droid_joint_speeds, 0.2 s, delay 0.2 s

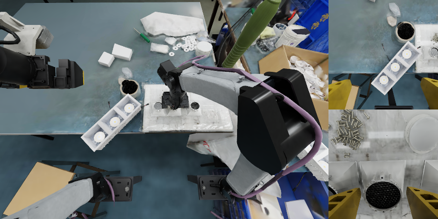R joints 31 112 78 -49 4 30, 334 -48 37, 13 0 -99, 1 -100 0, 62. L joints 13 77 97 -83 5 11, 275 277 302, 46 2 -89, 2 -100 -1, 94. Camera 58 4 556, 44 -1 -90, -1 -100 0

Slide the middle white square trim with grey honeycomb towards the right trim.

[0.00, 0.00, -0.02, 0.01, 0.00, 0.00, 0.35, 0.00, 0.00, 0.00, 0.00, 0.00, 0.00, 0.00]
